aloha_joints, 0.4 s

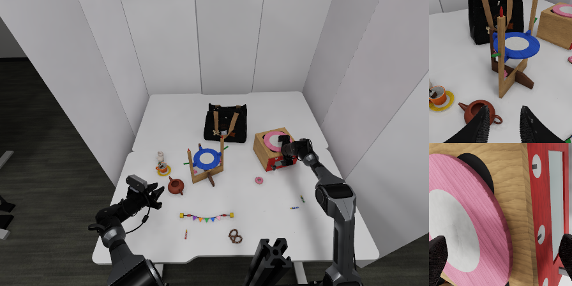R joints 2 129 -109 0 37 89, 589 -253 128, 61 6 -79, -79 -8 -61, 99. L joints 39 65 -38 -75 63 107, 303 305 255, 77 -46 -44, -51 -86 -1, 26. Camera -129 78 961, 68 1 -73, 0 -100 -2
[0.675, 1.141, -0.658, -1.316, 1.108, 1.863, 0.26, 0.031, 2.249, -1.901, -0.007, 0.643, 1.553, 0.98]

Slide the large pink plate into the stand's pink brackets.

[0.675, 1.141, -0.658, -1.316, 1.108, 1.863, 0.27, 0.031, 2.252, -1.909, 0.008, 0.640, 1.552, 1.00]
